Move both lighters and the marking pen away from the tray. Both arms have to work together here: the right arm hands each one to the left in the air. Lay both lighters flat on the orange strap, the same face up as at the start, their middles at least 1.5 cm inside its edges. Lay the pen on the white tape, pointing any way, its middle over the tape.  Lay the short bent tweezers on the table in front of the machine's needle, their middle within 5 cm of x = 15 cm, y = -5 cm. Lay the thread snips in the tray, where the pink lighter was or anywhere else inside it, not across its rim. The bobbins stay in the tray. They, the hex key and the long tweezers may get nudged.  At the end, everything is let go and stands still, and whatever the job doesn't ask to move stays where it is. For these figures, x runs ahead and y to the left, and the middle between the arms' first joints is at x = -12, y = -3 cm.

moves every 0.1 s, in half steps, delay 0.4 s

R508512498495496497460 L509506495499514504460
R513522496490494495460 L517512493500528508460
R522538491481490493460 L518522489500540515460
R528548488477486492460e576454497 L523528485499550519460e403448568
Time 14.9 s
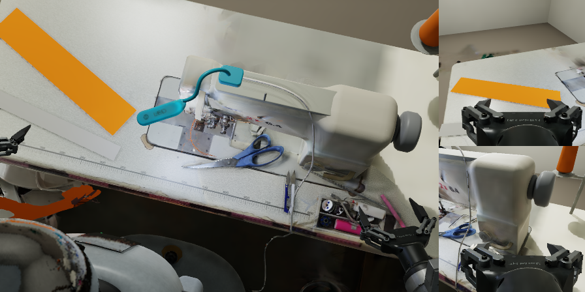C576 R581774290485558580599504516102e530744169 L390772338540558571587501450102e351726195

R536556487474482491460e590444501 L525528484499552519470e403446582
R539564484472482489470 L522528483497552520483
R541566482469482488485 L523528485497552520495
R537564483470482490495 L523528487499552519500
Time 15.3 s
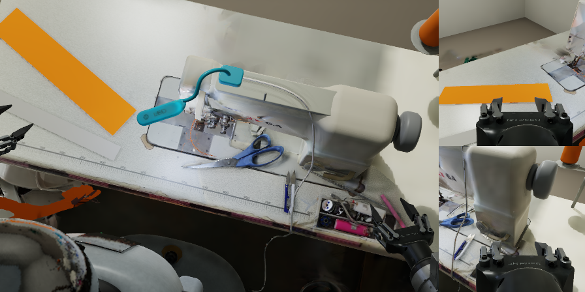C576 R586780289483567572598501522048e539740169 L396774336554562558568509427048e340721204

R536560487472482489500 L527528486499554517500
R536556487474484491500e575448536 L527526486499554517500
R532550489477486492500e566450535 L523526487501552518500
R529546485477486492500 L523526487501552518500
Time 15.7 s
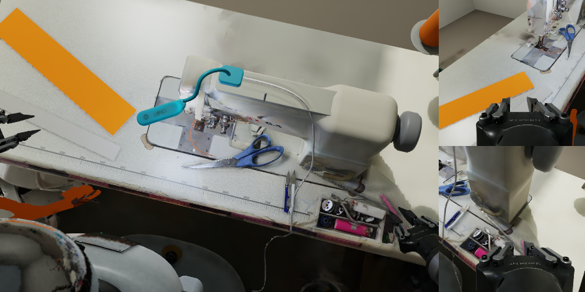C576 R594792286481582555594499535019e556730172 L403779332563570534533516407031e324712223

R524538489481488493500 L521524488498546515500
R523532493486492494500 L518520491498538515500
R517526493488494495500 L512516492499528511500
R513520494491494496500 L511510495500522506500
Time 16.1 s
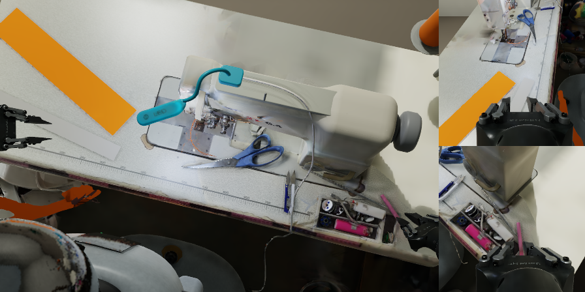C576 R600802284481591538589499545019e569721179 L410784329562578509492518402031e316704247

R508510498495496497500 L502508499499510504500
R504504499 L499504502
hold
hold
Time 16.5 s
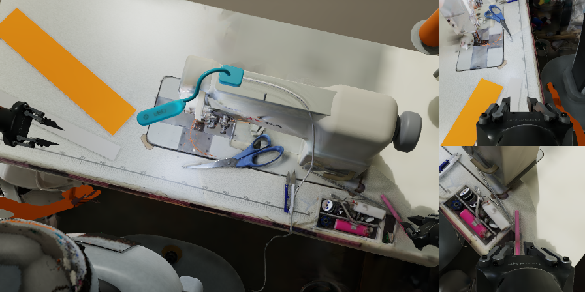C576 R603807283483594529587500549019e574718184 L413787327556583495469516406031e314695265

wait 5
R495510506
R489522512500496500500
R487526512
R491524511
R494520508
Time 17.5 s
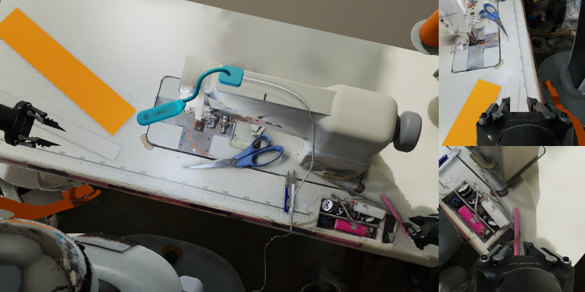C576 R604808284484594529587500550019e576717186 L413787327555583494468515407031e314693268

R493520506
R497512503501500502482
R496506501501500502482
R498500501501500502490
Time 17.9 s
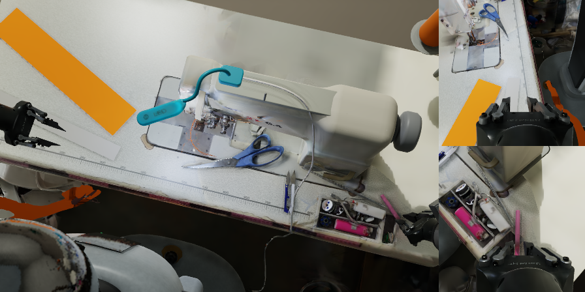C576 R602813286483595528586500551019e576718188 L413787327555583494468515407031e314693268

R496500499501500502493
R498500499500500500493
R498500501500500500493
hold
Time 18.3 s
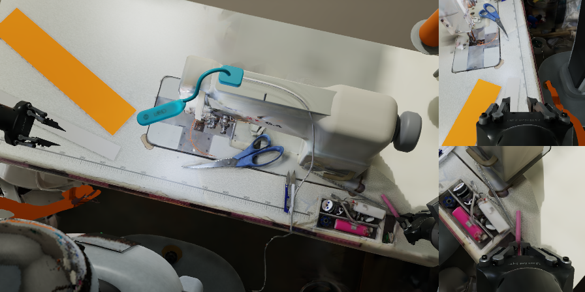C576 R602815286483594528586500552008e576719188 L413787327555583495468515407031e314693269

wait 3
R500472500 L517500493
R500444500 L535500486
R467430501504490499493 L563498467
R434430501508482500493 L579498458
R393448498509472504493 L588498451499506496500
R373464500511466503493 L589500449497506497500
R362472497513462502493 L587502448
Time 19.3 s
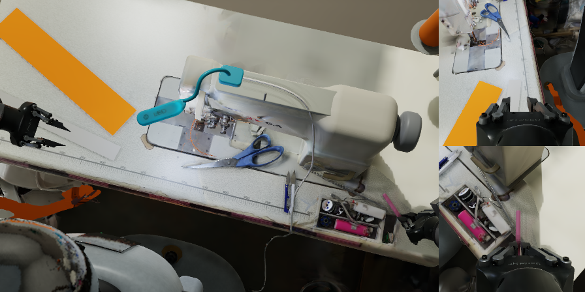C576 R600806286482594529585500553008e575717185 L419788326555583496469516406031e316689275

R362470497513462502493e481488470 L589500447
R361472501511464503493e492482481 L592498450
R360474505511464503493 L595496454
R360484512511468501493 L593496456501504502500
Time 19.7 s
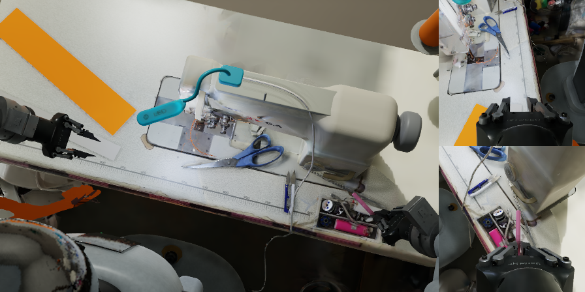C576 R576798286474591531571496570008e571716179 L437788319556583495469516406031e323678294

R360492520509472502493 L592494459502502506500
R358496527507474502493 L595492460502502506500
R363500530507476502493 L595492462502504506500
R365504531505480503493 L585494469502502506500e618496570
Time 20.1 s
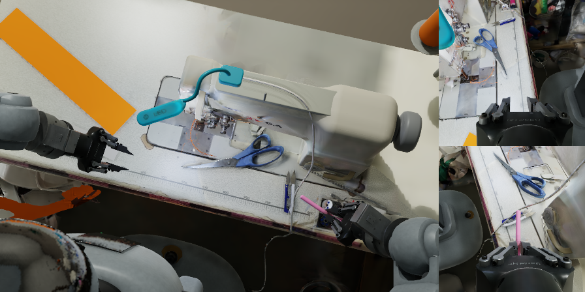C576 R549793288466588531553491584008e571715178 L455788313555583495469515406031e339673315

R366506533502484501493 L577494480504500505500e619484557
R384504530504488501493 L564496490504502505500
R398500528505490503493 L555496490503502503500
R423500520502492501493 L540498495e572478517
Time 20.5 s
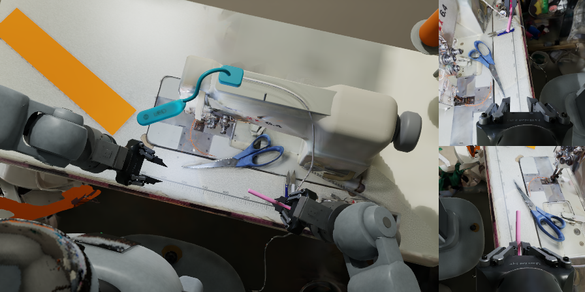C576 R522794294460586530540487591008e576717187 L473787305550586496468514406031e359674331

R442498517502494501493 L531498491501500502500e568462511
R471498508 L515500502
R488498501 L506500500
hold
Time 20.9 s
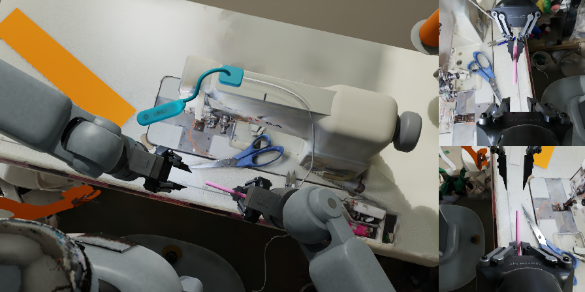C576 R502795299458586529534486593008e577727199 L484787303548588497467515407031e377672338

hold
hold
L511510501
L520522503
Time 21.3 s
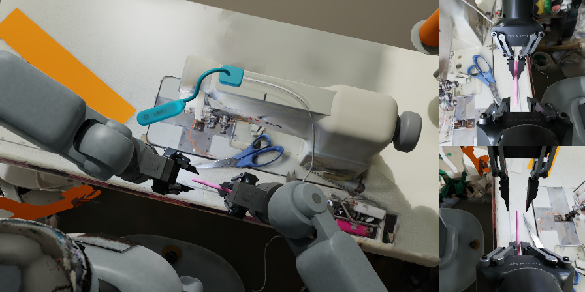C576 R499795301457586529534485593008e576731202 L486787303547588498467515407031e384669339

L522528504e552492506
L520526503e556484505
L512524505
L509522504
L506514500500502500469
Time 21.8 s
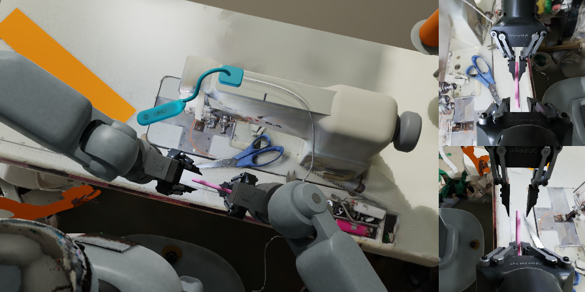C576 R499795301457586529533485593008e576731202 L489790303547588497467515407031e388670340

L502506499500502500469e510494499
L500502500500500500481e508492500
L501500502500500500493
L501500502500500500493
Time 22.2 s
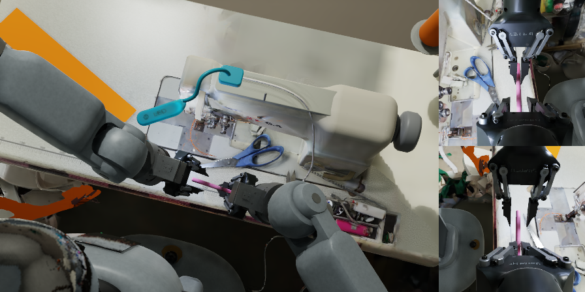C576 R499795301457586529533485593008e576731202 L491794303547588498467516407020e394669341

L501500502500500500493
hold
hold
hold
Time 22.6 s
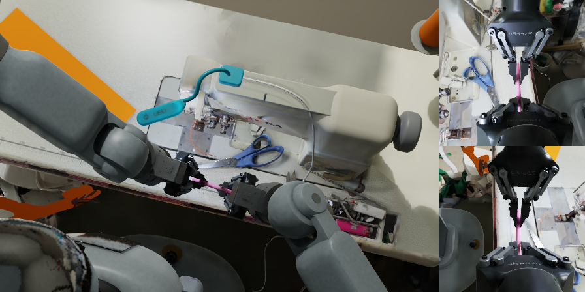C576 R499795301457586529533485593008e576731202 L491794303547588497466515407008e395669341

hold
R500500500500500500524
R500500500500500500524
R500500500500500500519
R500500500500500500506
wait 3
R518482491 L472500504499500496493
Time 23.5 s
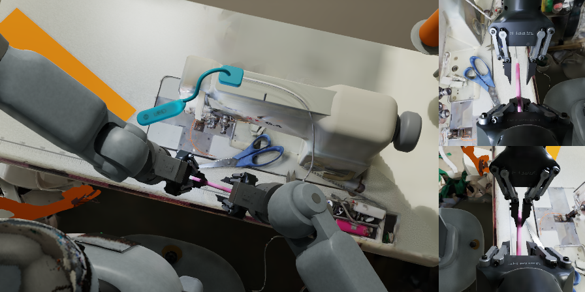C576 R499795301457586529533485593030e576731202 L491794304547588498467515407008e395669341

R539462482 L443500510498500494493
R589472476496500495500 L401504510496500493493
R620490469493500490500 L384500511495502491493
R643508469490502486500 L370506519493502492493
R645512468488502487500 L374504526493502492493
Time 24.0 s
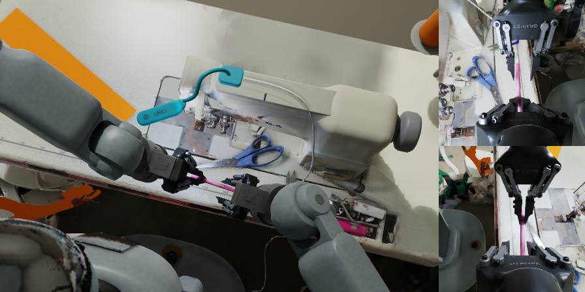C576 R501791299456585528533486593031e578725199 L486794306549587498467517407008e387667339

R647516474488504487500 L378510540491502496493
R646516480490504488500 L384514553489504499493e392496431
R645518489491504490500 L385518571492504500493e409506437
R647520497491504490500 L386520575492502500493
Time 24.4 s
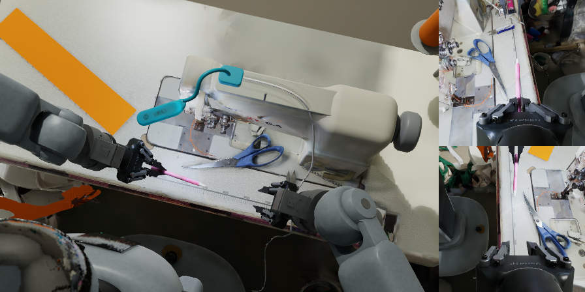C576 R526790292461589523531490594031e582709192 L462794311556583494466516408008e363663330

R648520499491504490500 L388522581492504500493
R648518499491504490500 L386524581490504503493
R644518500491504490500 L391524582493504504493
R641518498489504491500e533436555 L399524575492504502493e489526497
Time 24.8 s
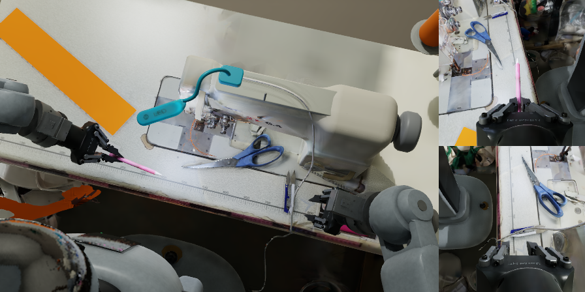C576 R553793289468593516531494595031e583704190 L440797320557581484461509408008e346662319

R614530498491502490500e534420567 L423540556e496538509
R591540498493502490500 L449554546499498502493
R543544492493502496500 L477554521
R518542489495500497500 L491552511
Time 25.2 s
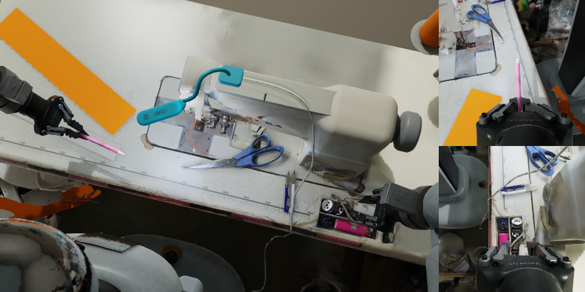C576 R580797289472595511532499595031e587696198 L419801333555579474456501410008e343665317

R503526489 L499538502e503534510
R502510491 L499526502e497528503
L499512504
L499504502
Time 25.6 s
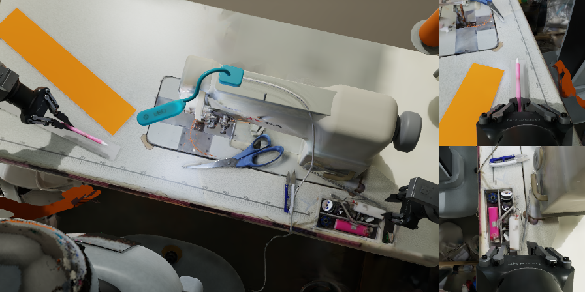C576 R590804290476597510533499594031e592682210 L413811338555580474456500410008e344672320

hold
hold
hold
hold
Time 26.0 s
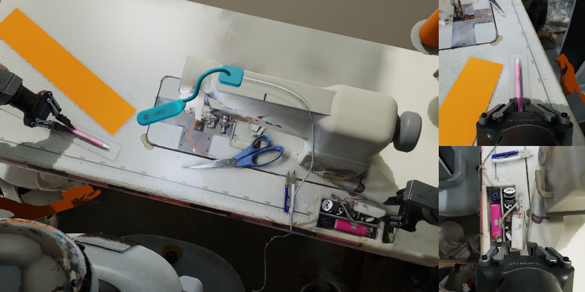C576 R590805289476597508533500594031e593680213 L412814338554580474456500410008e344675321

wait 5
R498516501 L500500500500500500514
R494530500 L500500500500500500511
R494534493 L500474500500500500509
R494530495 L500446500
R496524499 L505440494
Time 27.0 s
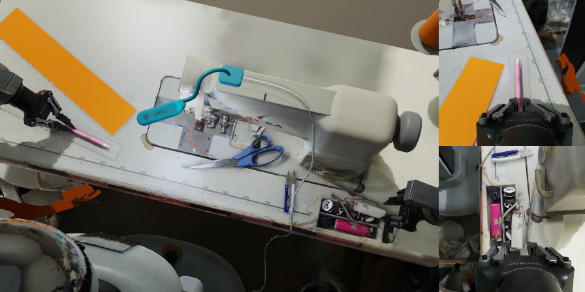C576 R590806290476597509533499594031e593679215 L412814339554580474456500410009e344674321

R496522499 L507450490e470484467
R498512499498498499469 L505474488e479496479
R499504496498498499469 L507490494
R500500500500500500479 L505496494
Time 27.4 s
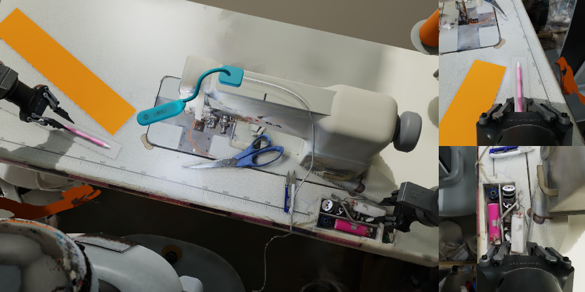C576 R589812290476597509533500594031e594677222 L412807340554580475457501410018e341672318

R499500498500500500479 L505498494
R499500498500500500479 L505498494
L505498494
L503498495
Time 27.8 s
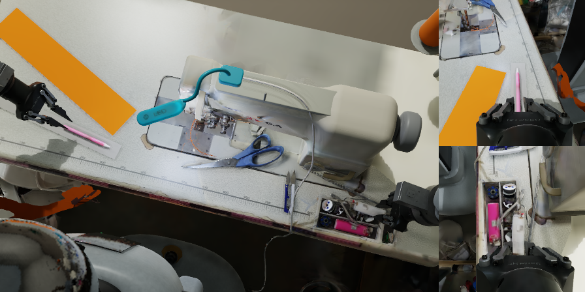C576 R589814290476597508532500595022e594676225 L412804339554580475457500410018e338670315

hold
hold
hold
hold
R500472500 L519492486502498499524
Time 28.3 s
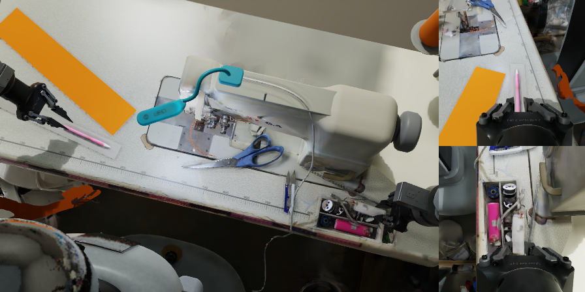C576 R589814290476597508532500595022e594676224 L412803339554580474457500410018e338670315

R498444501 L540484472504498499524
R460432505507502504490 L568472449506496498517
R421432502513500509490 L584464438508494500500
R374446505520500517490 L597458424508494498500
R361448516524502518490e439596405 L598458421508496498500e487498483
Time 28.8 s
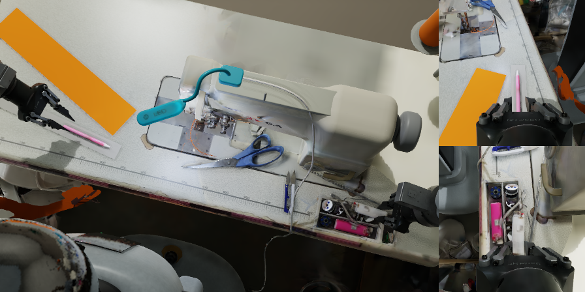C576 R589809289477597506532501595022e591683215 L416802337555580476458502410038e337669313

R363458500519500515490e453540432 L597460424508496500500e497502497
R363468494517498516490 L600458429510494497500
R362478507512498513490 L604464428508496500500
R361486517509498508490 L605470430507496502500
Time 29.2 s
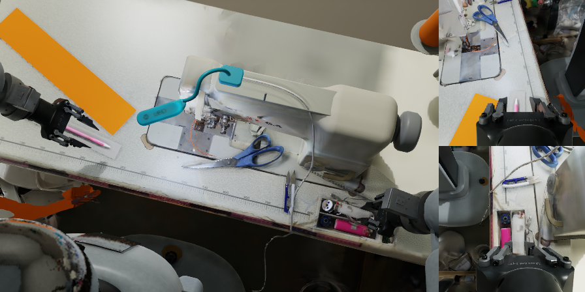C576 R570797288470594516533495594022e583705191 L432795326555583485463508407042e335667311

R357494525508496506490 L607474440506500505500
R358498529506496507490 L607480444502502508500
R361502532504496507490 L607486460504502507500
R366504533506496505490 L605492467504500507500
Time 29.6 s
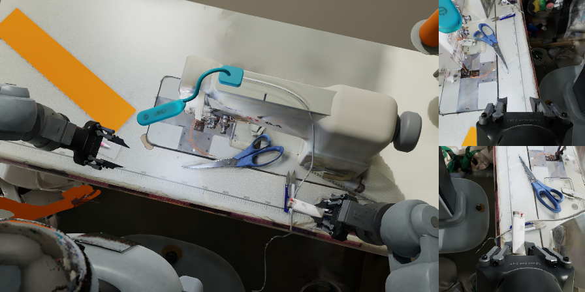C576 R543793289462589524534489593022e578711185 L453788315554584495468515406042e343667317

R383504528503496503490 L589496478502500506500
R393500527504496505490 L576496490504500505500e616484535
R422500525504498505490 L554500501504498505500e600466521
R442500515 L542498502
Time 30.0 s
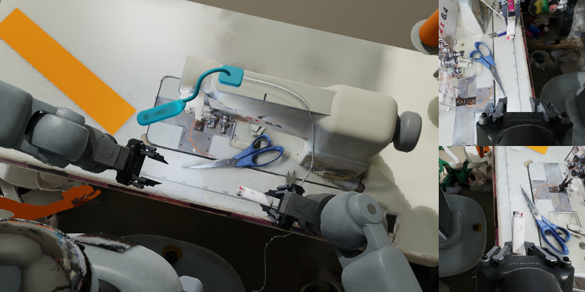C576 R516794296460587527534487593022e580716193 L474786305549587497467515407042e365667332

R473500508 L522500510
R488498501 L509500508e517488501
L502502508e512488499
L500502508
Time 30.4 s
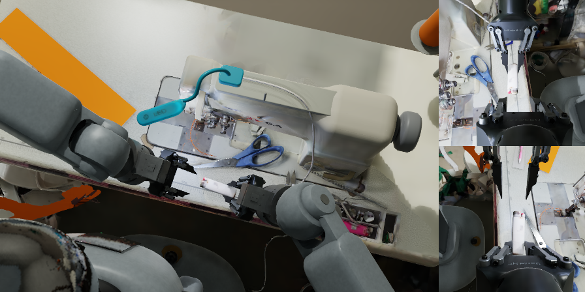C576 R500795300458586528533486593022e578728201 L486785302546589498466515407042e383666338

L500502508
L502502508
L502502506
hold
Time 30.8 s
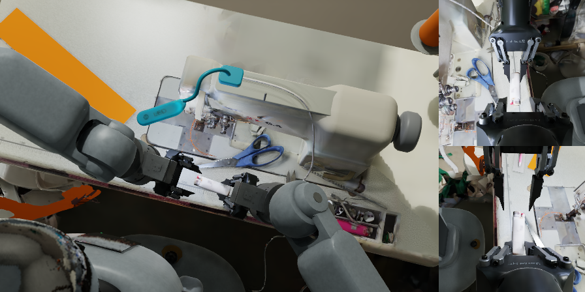C576 R499795300457586528533486593022e577730202 L487785302546589498466515407042e387664339

hold
hold
L506514500
L515528502
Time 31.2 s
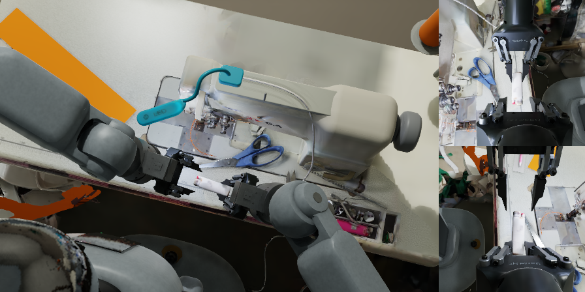C576 R499795300457586528533486593022e577730202 L487785303546589498467515407042e387665339

L515532502e551496504
L516530504e552490501
L512524505
L509522504
L504512501499500502460
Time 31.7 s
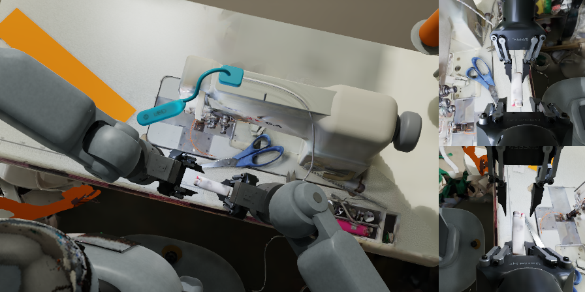C576 R499795300457586528533486593022e577730202 L490789302546589498467515407042e391666340

L502504501499500502460
L502498501500500500470
L502496501501500498479
L502496499499500498479
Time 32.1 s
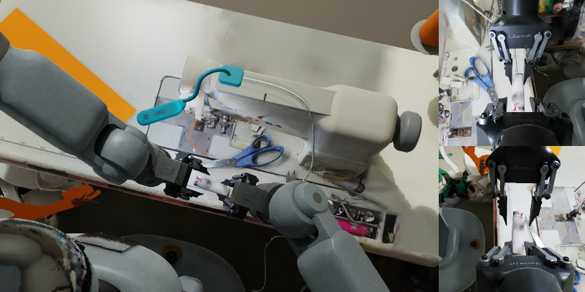C576 R499795300457586528533486593022e577730202 L491794303545589498467515407031e397666340

L502498499500500500479
hold
hold
hold
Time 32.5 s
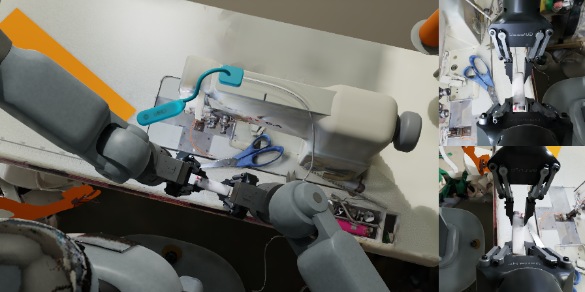C576 R499795300457586528533486593022e577730202 L491794303545589498467515407022e398666340

hold
R500500500500500500514
R500500500500500500512
R500500500500500500510
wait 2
